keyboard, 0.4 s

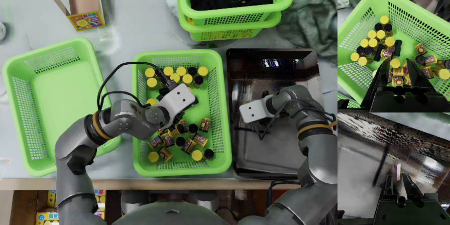R 266 685 137, -17 98 -5, -27 0 96, 22. L 30 609 143, 43 81 40, 63 5 -78, 35. Camera 708, 1 98 21, 100 -1 0

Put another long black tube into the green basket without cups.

R> d3 r38 w1 L> d23 f17 w5 k1 j3 x1
